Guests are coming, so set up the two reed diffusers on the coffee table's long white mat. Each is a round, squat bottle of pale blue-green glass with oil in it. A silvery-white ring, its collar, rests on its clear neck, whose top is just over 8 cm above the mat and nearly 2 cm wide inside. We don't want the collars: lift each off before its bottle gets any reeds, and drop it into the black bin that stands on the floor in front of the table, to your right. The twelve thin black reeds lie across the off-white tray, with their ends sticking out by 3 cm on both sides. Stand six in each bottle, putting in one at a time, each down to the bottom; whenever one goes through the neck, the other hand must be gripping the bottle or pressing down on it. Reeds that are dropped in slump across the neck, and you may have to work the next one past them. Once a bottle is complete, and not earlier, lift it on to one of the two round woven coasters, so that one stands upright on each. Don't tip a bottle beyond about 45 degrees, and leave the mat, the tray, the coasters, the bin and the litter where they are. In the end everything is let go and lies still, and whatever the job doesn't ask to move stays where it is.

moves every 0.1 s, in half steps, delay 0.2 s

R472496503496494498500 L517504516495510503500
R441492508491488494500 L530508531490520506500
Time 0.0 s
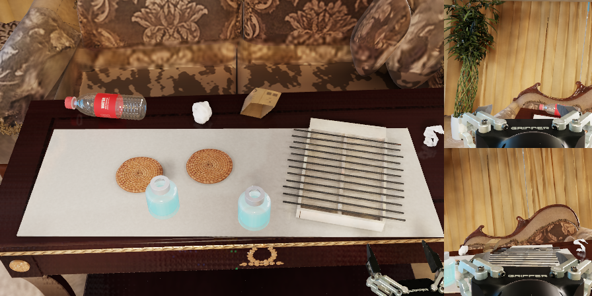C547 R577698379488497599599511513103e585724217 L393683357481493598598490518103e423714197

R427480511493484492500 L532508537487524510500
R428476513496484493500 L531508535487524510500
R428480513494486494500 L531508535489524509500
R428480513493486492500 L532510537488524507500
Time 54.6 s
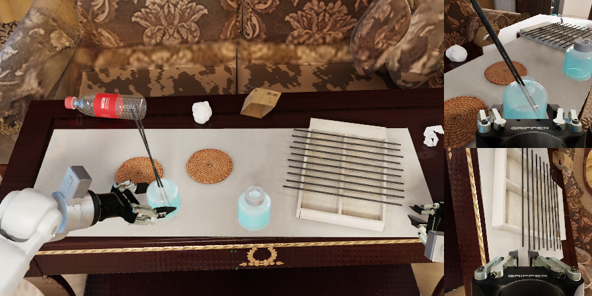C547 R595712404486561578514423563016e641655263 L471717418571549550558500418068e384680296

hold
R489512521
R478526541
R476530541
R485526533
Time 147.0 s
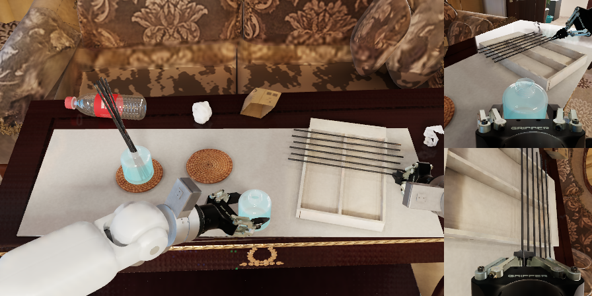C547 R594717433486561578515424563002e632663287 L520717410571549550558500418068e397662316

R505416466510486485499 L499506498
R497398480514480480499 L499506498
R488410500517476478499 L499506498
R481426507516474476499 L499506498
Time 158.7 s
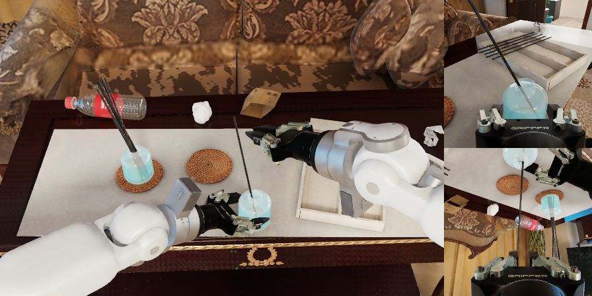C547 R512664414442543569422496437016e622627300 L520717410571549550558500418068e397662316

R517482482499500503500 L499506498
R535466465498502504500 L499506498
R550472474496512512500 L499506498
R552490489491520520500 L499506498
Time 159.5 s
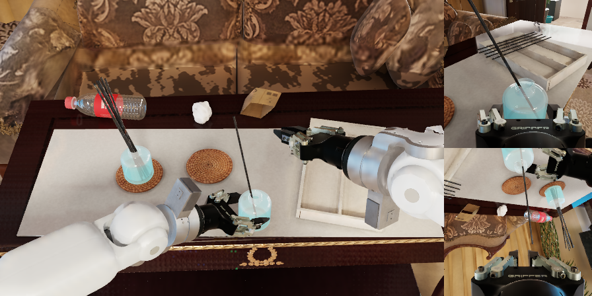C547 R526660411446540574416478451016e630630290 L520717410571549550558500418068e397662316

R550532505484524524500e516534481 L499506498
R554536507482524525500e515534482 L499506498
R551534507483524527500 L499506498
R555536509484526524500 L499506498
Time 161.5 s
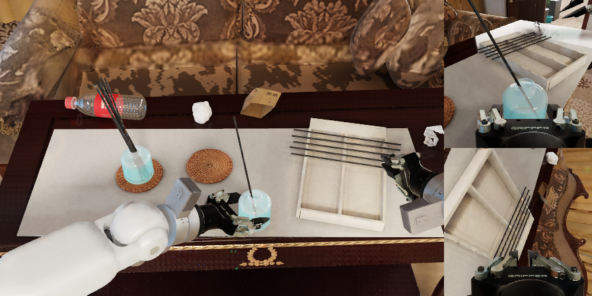C547 R582695423479551583475415546016e637647279 L520717410571549550558500418068e397662316

R536534509491514512500 L499506498
R529532506492512510500 L499506498
R530534507489514513500 L499506498
R535538507489514513500 L499506498
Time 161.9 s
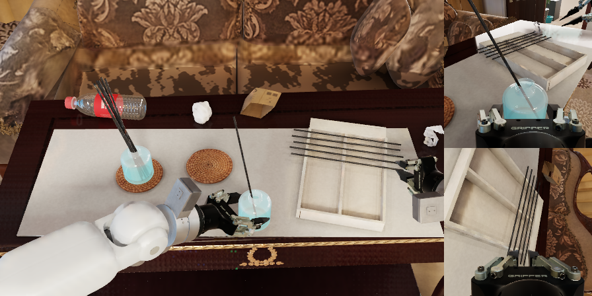C547 R591702426483555582493417555016e636649280 L520717410571549550558500418068e397662316

R523524503495508508500 L499506498
R517522501494506506500 L499506498
R518522503492508507500 L499506498
R518522503494508506500e498516504 L499506498
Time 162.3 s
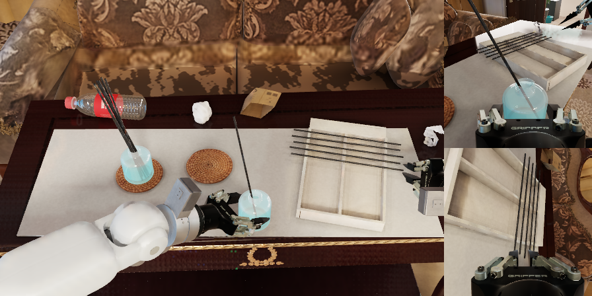C547 R596706427485558580504419559016e636650281 L520717410571549550558500418068e397662316

R514520501496506505500e498516501 L499506498
R512520500496504505500 L499506498
R512518500496504505500 L499506498
R512520500496504505500 L499506498
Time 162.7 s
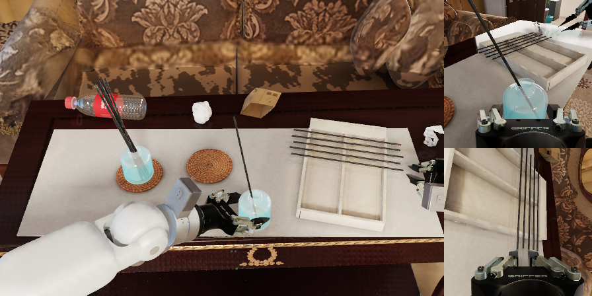C547 R599708428486559579510421561016e636652282 L520717410571549550558500418068e397662316

R512520500496506505500 L499506498
R506514499 L499506498
R502510499 L499506498
R499508498 L499506498
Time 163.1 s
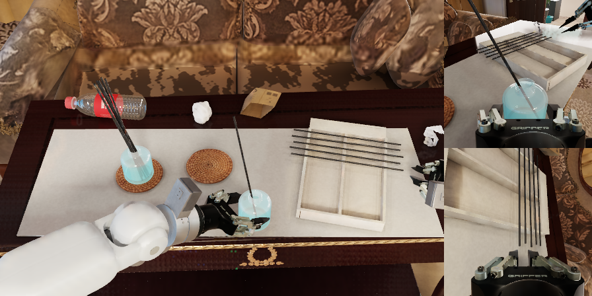C547 R602710429487560579515423562016e635652282 L520717410571549550558500418068e397662316

R499510498 L499506498
R499508498 L499506498
R499508498 L499506498
R499506498 L499506498
R499504498 L499506498
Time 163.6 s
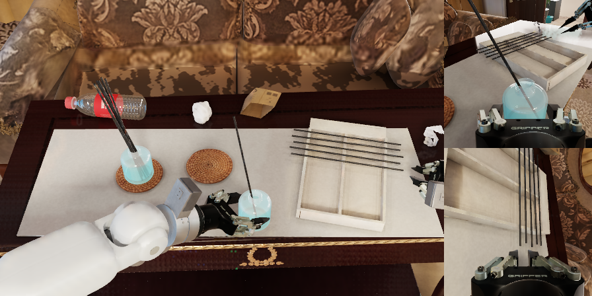C547 R602711429487561578515423562016e635652282 L520717410571549550558500418068e397662316

L499506498
L499506498
L499506498
R488514519 L499506498
R478528537 L499506498
R476532538 L499506498
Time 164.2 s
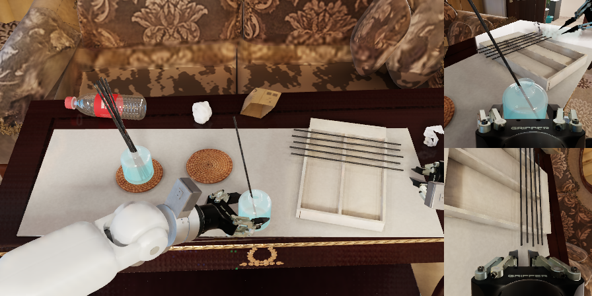C547 R601712429487561578516423562016e635653283 L520717410571549550558500418068e397662316

R487528529 L499506498
R494518520 L499506498
R497512511 L499506498
R500504504500500500485 L499506498
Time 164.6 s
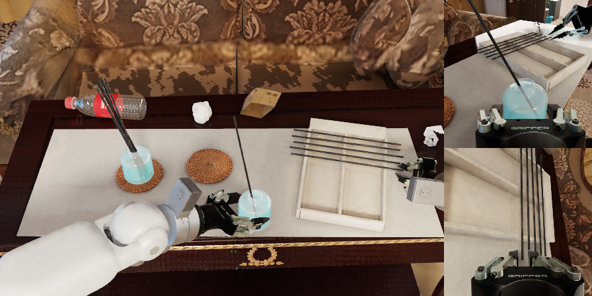C547 R597717436487561578515423562016e631655290 L520717410571549550558500418068e397662316

R503502501500500500485 L499506498
R502502499499500498493 L499506498
L499506498
L499506498
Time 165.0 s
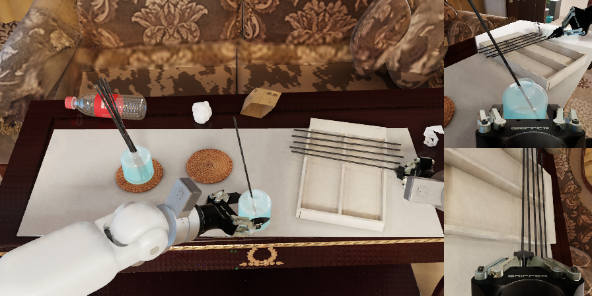C547 R596717437487561578516423562002e631655291 L520717410571549550558500418068e397662316

L499506498
R504456484504492491499 L499506498
R505410466507484484499 L499506498
R500386484516480481499 L499506498
R486392504520476476499 L499506498
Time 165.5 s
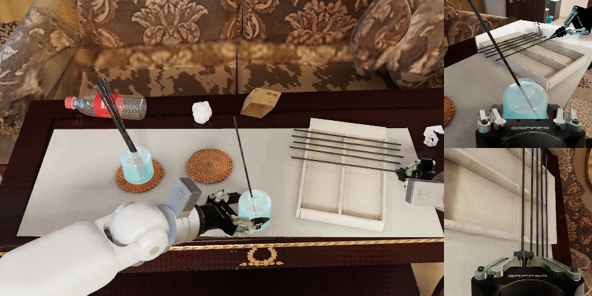C547 R597714434487562578509423563002e632654290 L520717410571549550558500418068e397662316

R478414506518474475499 L499506498
R480416510518476475499e503494493 L499506498
R489446509511486487499e501502497 L499506498
R493476504504496500499 L499506498
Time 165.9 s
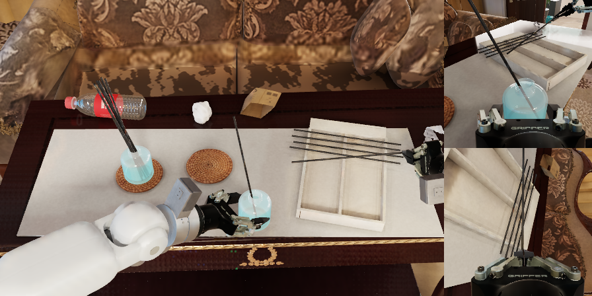C547 R595697433483555582484417553002e634649285 L520717410571549550558500418068e397662316

L499506498
L499506498
L499506498
L499506498
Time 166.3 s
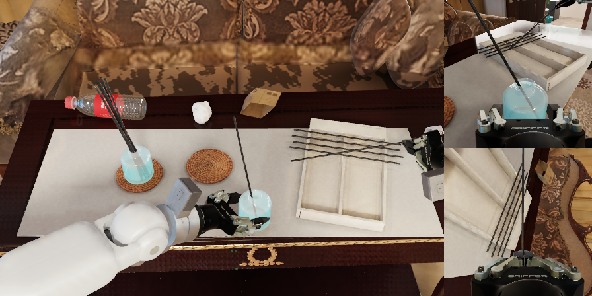C547 R594692434482553583480416550002e635649284 L520717410571549550558500418068e397662316

L499506498
L499506498
L499506498
R487472501507490489499 L499506498
R476444503514478477499 L499506498
R464420503518474475499 L499506498
R464414503518476475499 L499506498
R457418498517476473499 L499506498
R453418496517476473499 L499506498
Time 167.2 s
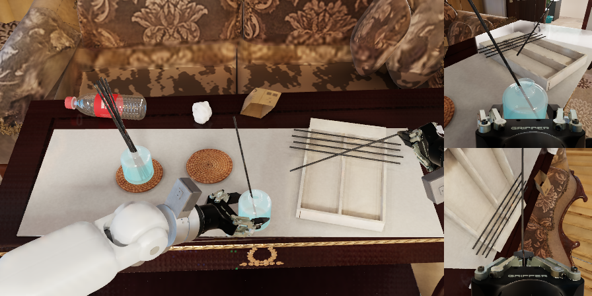C547 R589683433478550584460417539002e635648284 L520717410571549550558500418068e397662316

R445420491518474475499 L499506498
R443420488518474475499 L499506498
R443424483518476475499 L499506498
R440424483518476475499e499496505 L499506498
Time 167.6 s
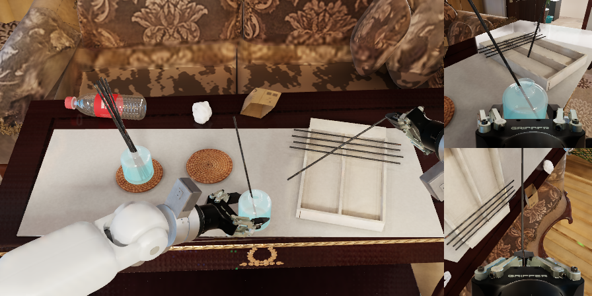C547 R579670432471545584439423521002e635645284 L520717410571549550558500418068e397662316

R439432481514478477499e497498507 L499506498
R444444480514480480499 L499506498
R443456479514480480499 L499506498
R441442480514480480499 L499506498
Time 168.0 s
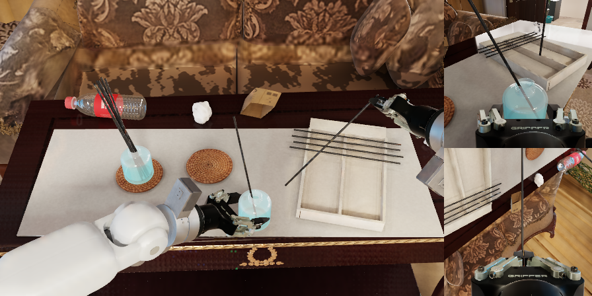C547 R568658428465542584424434502002e634643285 L520717410571549550558500418068e397662316

R436444480514478480499 L499506498
R436446480515480479499 L499506498
R435454481515480479499 L499506498
R430454482515478479499 L499506498
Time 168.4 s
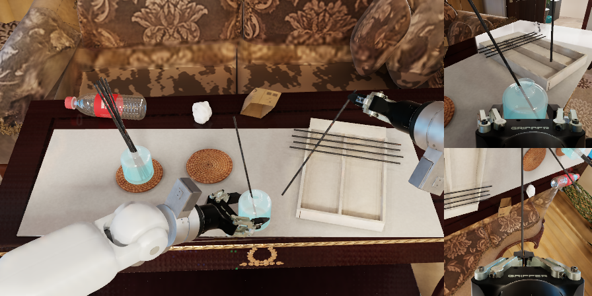C547 R556651424460541582416447485002e633641287 L520717410571549550558500418068e397662316

R432460485514480480499 L499506498
R431462486514480480499 L499506498
R427466488515480479499 L499506498
R428470490515480479499 L499506498
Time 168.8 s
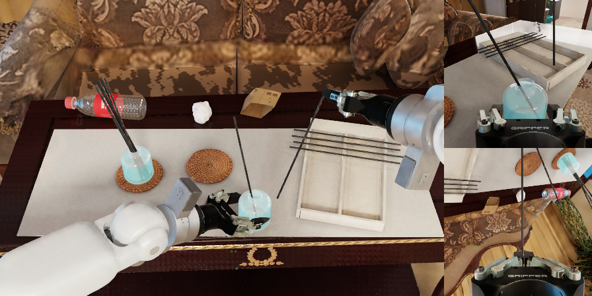C547 R542646420454541579413462469002e631639291 L520717410571549550558500418068e397662316

R426478486514480480499 L499506498
R429480487514480480499 L499506498
R433484487512482481499 L499506498
R446486488511484484499 L499506498
